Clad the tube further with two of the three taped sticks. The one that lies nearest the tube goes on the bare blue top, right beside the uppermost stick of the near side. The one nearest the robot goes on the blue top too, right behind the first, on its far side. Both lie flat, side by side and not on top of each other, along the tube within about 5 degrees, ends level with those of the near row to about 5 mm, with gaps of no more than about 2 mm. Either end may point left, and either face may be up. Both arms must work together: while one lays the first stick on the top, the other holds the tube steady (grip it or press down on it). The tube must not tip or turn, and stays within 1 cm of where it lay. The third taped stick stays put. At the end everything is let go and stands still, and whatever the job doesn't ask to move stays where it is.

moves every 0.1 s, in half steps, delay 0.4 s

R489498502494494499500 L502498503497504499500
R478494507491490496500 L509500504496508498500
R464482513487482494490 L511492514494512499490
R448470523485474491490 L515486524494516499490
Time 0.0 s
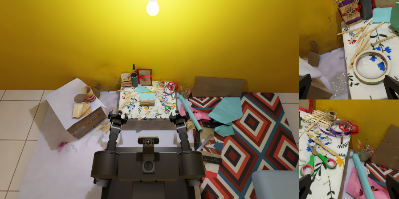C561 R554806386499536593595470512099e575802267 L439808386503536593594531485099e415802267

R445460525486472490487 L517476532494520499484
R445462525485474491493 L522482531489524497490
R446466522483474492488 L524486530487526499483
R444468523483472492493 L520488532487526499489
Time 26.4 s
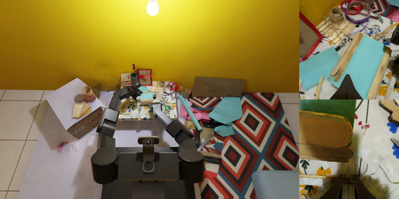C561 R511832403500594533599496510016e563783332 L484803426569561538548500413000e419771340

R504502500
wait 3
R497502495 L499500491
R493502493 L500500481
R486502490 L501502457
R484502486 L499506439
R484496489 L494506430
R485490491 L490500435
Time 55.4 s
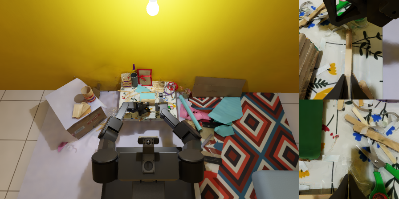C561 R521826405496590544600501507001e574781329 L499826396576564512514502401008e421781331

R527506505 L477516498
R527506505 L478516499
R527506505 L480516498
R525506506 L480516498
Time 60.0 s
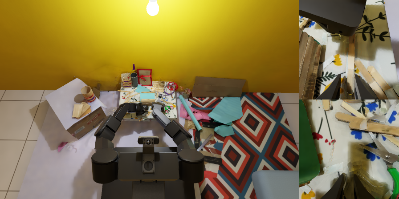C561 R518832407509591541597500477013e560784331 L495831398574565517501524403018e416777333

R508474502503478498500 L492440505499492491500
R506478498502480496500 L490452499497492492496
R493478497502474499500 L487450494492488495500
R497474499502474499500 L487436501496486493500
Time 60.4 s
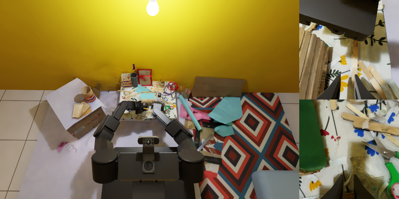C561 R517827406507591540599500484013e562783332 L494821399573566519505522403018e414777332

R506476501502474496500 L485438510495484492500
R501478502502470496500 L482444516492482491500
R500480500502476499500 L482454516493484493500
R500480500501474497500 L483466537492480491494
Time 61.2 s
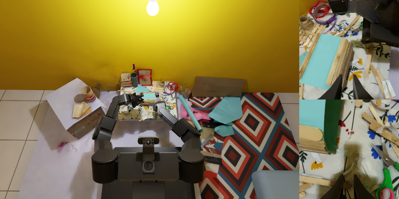C561 R516824403495592538598497519013e573779332 L487799405572563528526513404013e412778330

R500486500501476497500 L503514557489482490500
R504484502501474497500 L503520546491486494495
R499486498499464498504 L509528537493490497495
R504488500500464496505 L517532523493496497500
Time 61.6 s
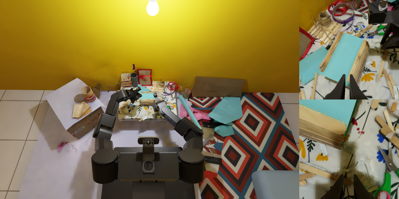C561 R514823402489593535593497537013e577776333 L483797416570562535540507409006e413775333

R508492502500464493500 L520526513
R508496502498464494500e518458524 L515516502
R511498503497466492500 L515508498
R516498507499466491500 L515498498
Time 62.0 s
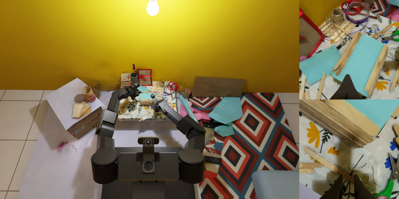C561 R512822400482594530581497558015e580772335 L482801425569561539549502413000e417772337

R512500504497468495500 L515498498
R512502504496468493500 L515498498
R515502505497466492500 L515498498
R511502507498466494500 L512498497
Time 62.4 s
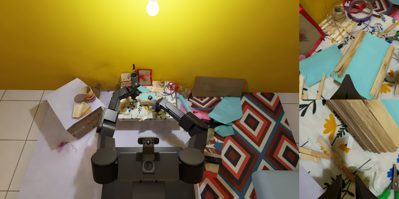C561 R510821399476595522561497579017e582766339 L482804426568562539549501413000e418771339

R508502505497468495500 L506498498
R507506503496468493500
R498506504497464495500
R497508507498470494505
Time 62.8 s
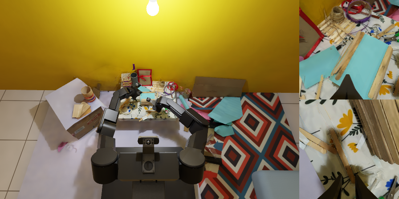C561 R510821397474596513537497593017e582760343 L483804426569561539549500413000e419771339

R506512510500480493505
R507516507500486496500
R507518507500492496500
R505514508500494496500
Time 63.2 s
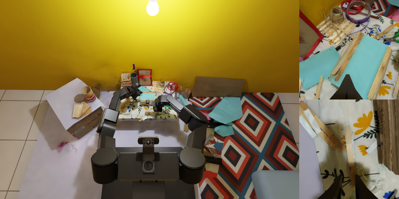C561 R509822396473596503512500599018e578755347 L484803426569561539549500413000e419771339

R505506508
R506506510
R508510509502498499500
R506514506
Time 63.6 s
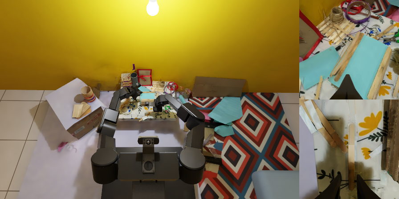C561 R509826396475597499501501600021e575753350 L484803426569561538549500413000e419771339

R506508506
R505502504
R505502504
R504502502
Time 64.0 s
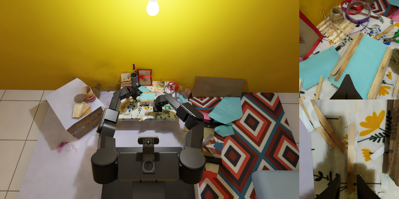C561 R509828396474597499500501600021e573753350 L484803426569561538549500413000e419771339

R502500503
R499496503
R499496503
R499498503
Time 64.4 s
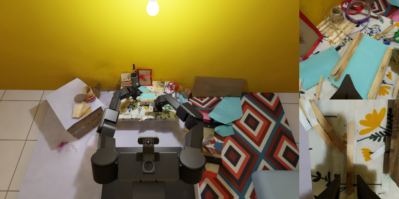C561 R509829397475597499500501600021e573753350 L484803426569561538549500413000e419771339

hold
hold
hold
hold
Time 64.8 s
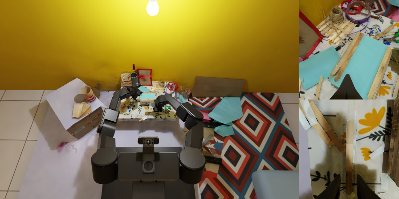C561 R510829397475597499500501600021e572753351 L484803426569561538549500413000e419771339

R509506499501502502500
R515510498500504504500
R519512493500506504500
R519516493
R510522486
R495522484
R499522487
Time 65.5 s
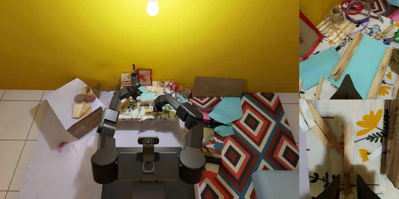C561 R510829398474597501501499600021e573753351 L484803426569561538549500413000e419771339

R500526488
R499524487
R500520486
R500516486
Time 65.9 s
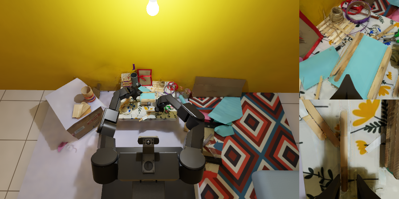C561 R512830399474596502502498600021e574754350 L484803426569561538549500413000e419771339

R500514486
R499514487
R499514487
R500512488
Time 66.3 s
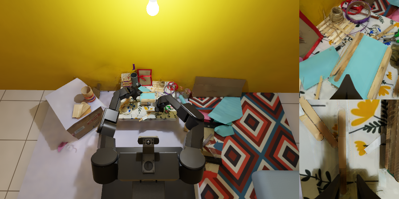C561 R512831399473596503503498600021e574754350 L484803426569561538549500413000e419771339

R498510489
R498510489
R499510491
R499508491
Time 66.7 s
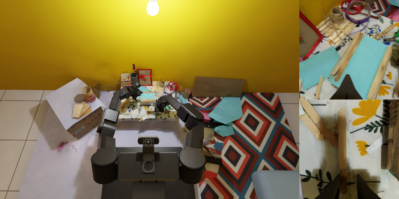C561 R512832399473596502503498600021e574754350 L484803426569561538549500413000e419771339

R499508491
R499508491
R499508491
R499508491
R499508491
R499508491
R499508491
R501502494
R503496498
R501488502
R503482508
R502470511
R502458511
R498452504502498503495
R493450500503494508495
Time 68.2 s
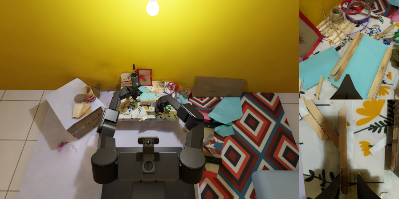C561 R512832397473596500502500600021e574754350 L484803426569561538549500413000e419771339

R497466507505496504500
R499478513507500503500
R500486514507500503500
R501492513
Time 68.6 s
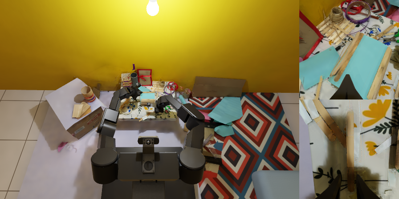C561 R512830395474596497502503600018e575754349 L484803426569561538549500413000e419771339

R502494511
R502498511
R503502512
R506500513
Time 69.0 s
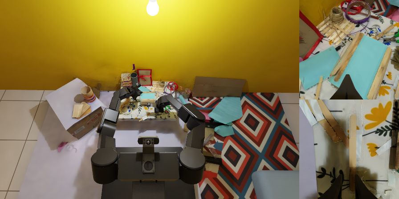C561 R511829395472596498501502600016e576754349 L484803426569561538549500413000e419771339

R502498511
R499494510
R500492512
R502490511
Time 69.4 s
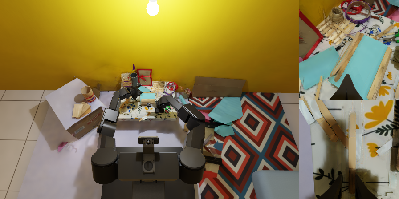C561 R512831395472596499501502600016e576755349 L484803426569561538549500413000e419771339

R502490511
R502490511
R502490511
R502490511
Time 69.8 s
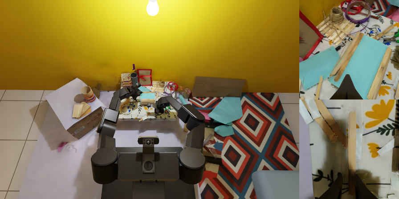C561 R511832395471596498501502600016e575755349 L484803426569561538549500413000e419771339

R502490511
R502494506
R502494506
R502494506
R502494506
R502494506
R500496504
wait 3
R500502500
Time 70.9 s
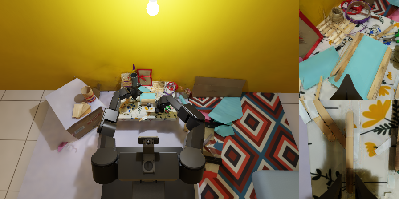C561 R512831396472596499501501600016e575755349 L484803426569561538549500413000e419771339

R500506500
R499508498
R498510497
R497512495
R496514493
R496514493
R495514492
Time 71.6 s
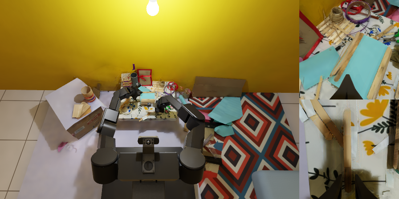C561 R512831396472596500501501600016e575754349 L484803426569561538549500413000e419771339

R496512490
R496510490
R496510490
R496510490
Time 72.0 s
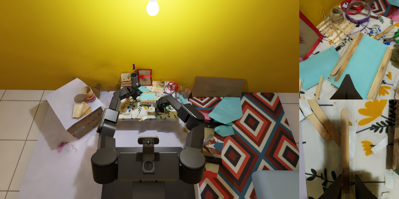C561 R512832397471596500502500600016e575755349 L484803426569561538549500413000e419771339

R497508492
R497506492
R498506494
R498506494
R498506494
R498504494
R498504494
R498504494
R498504494
R500504496
R498502497
R500502496
R498502497
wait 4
R499502498500500500491
R499502498500500500491
hold
hold
hold
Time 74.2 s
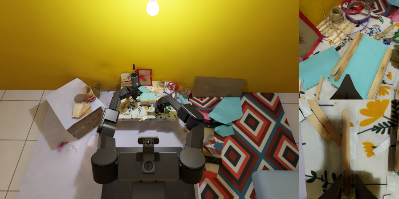C561 R512833397472596500501500600014e574755349 L484803426569561538549500413000e419771339

hold
hold
hold
hold
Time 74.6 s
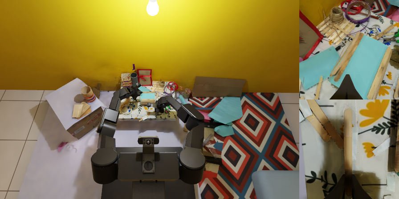C561 R512833397472596500501500600008e574755349 L484803426569561538549500413000e419771339

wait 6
R500496500 L499506498
R501488502 L501512497502500499500
R503460501 L500516496
R501430502 L499526491499500498500
R500426512506500501500 L498528489
R504412526510500501500 L495532489
R503398527510502501500 L495532489
R501380535514500503500 L495532489
R498380546517500501500 L494534490
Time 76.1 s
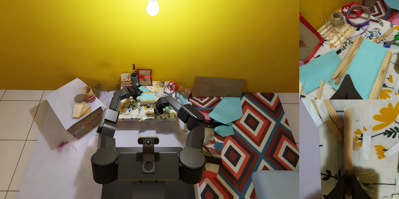C561 R511829392474596496500505600008e576755349 L485803426571558540548501413000e419772339

R494386551518502498500 L495532492
R489390550516500499500 L493530493
R480404567519500497500 L496528493
R475420584522502493500 L496528493
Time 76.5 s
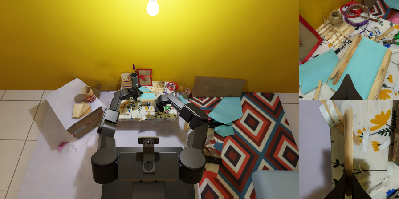C561 R511818392476597496500504600008e580751349 L485804426571558540548502412000e419772339

R468432588521502492500 L496528493
R476452593520504490500 L496526493
R488470593518506491500 L497524492
R493480582515506490500 L497524492
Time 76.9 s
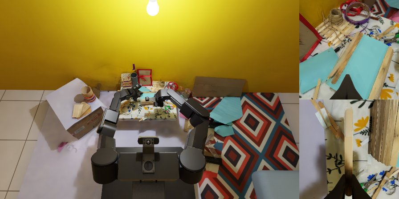C561 R509805398479598503499497600008e578744352 L485806426571558540548501412000e419772339

R499474562512506493500 L497524492
R507480545508506497500 L497524492
R512490535507506500500 L497526492
R514496529506506498500 L497526492
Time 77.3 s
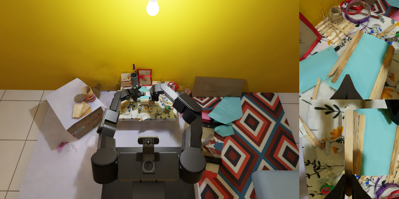C561 R502803411485598512497488599008e567739357 L485807426571558540548501413000e419772339

R508494524504504500500 L497524492
R504490521504504500500 L497522492
R506490520504504500500 L498522494
R507494519 L498520494
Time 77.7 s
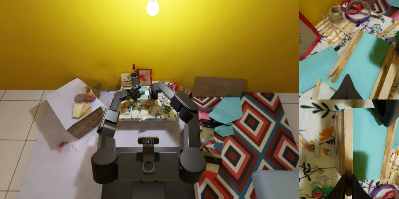C561 R502805415487598514498486599008e562738359 L484808426571558540548501413000e419772339

R507498519 L498516494
R507498519 L500510496
R507492519 L501506497
R507486519 L501506497
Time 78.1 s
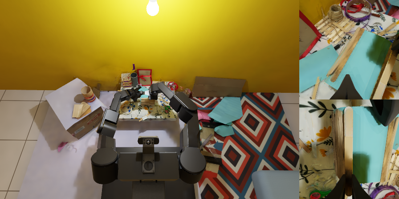C561 R502807416487598515498485599008e560739359 L484809426570559540549501413000e419772339

R506482520506502501500 L501506497
R507480519 L501506497
R509480518 L501506497
R506480517 L501504497
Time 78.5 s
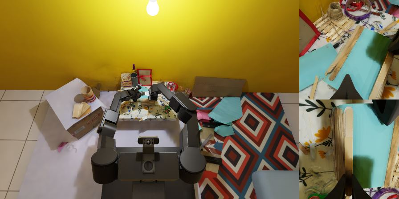C561 R502810416487598514498485599008e559739359 L484810425570559540549501413000e419772339

R507484515 L501506497
R506484513 L501506497
R504488510 L501504497
R498492504 L499504498
R499496503 L499504498
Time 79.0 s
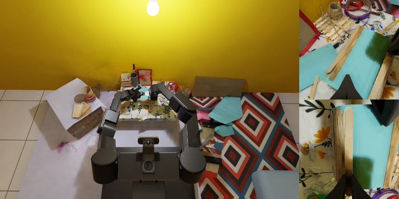C561 R502810416487598515498485599008e559739359 L484810425570559540549501413000e419772339

L499504498
L499504498
L499504498
L499504498
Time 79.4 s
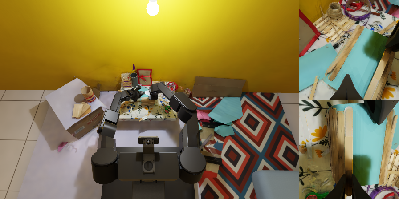C561 R502808417487598516499484599008e559738359 L484810425570559540549501413000e419772339

hold
R500502500 L499506498
R502506499 L499508498
R502510499 L499508498
R502516499 L499508498
R502518499 L498508497
R503520498 L499508498
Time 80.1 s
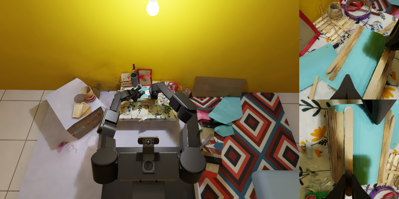C561 R502808418487598516499483599008e559738359 L484810425571559540549501413000e419772339

R501520494 L501508497
R497518492 L498508497
R496516490 L498508497
R496514490 L501506497
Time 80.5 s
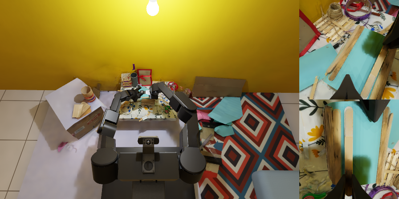C561 R503809419486598517499482598008e559738359 L484810426571558540549500413000e419772339

R497514492 L498508497
R497514492 L498506497
R497514492 L498506497
R496510493 L499506498
R498510494 L499506498
R500510496 L499506498
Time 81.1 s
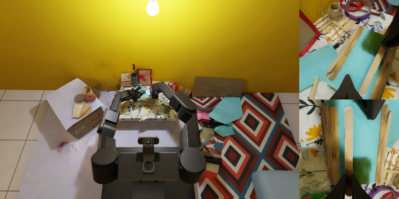C561 R504809419486597518500482598008e559738359 L484810426571558540549501413000e419772339

R500508496 L499506498
R501506494 L501506497
R500506496 L499506498
R501504497 L499506498
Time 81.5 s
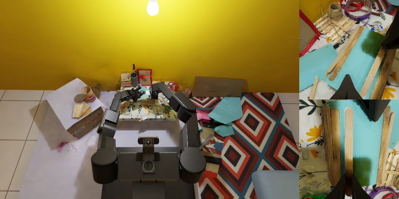C561 R503810419487598517499482598008e559738359 L484810426571558540549501413000e419772339

L499506498
L501506497
L499506498
R499500498 L499506498
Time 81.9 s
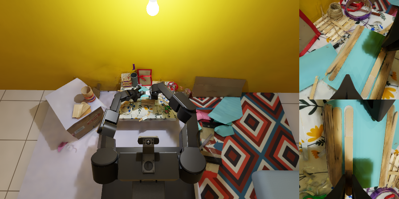C561 R503811418487598517499483599008e558739359 L484810426571558540549500413000e419772339

R498500497 L501506497
R498500497 L499506498
R498500497 L499506498
R498498497 L499506498
R497496499 L501506497
R496496498 L499506498
R496496498 L501506497
R496496498 L499506498
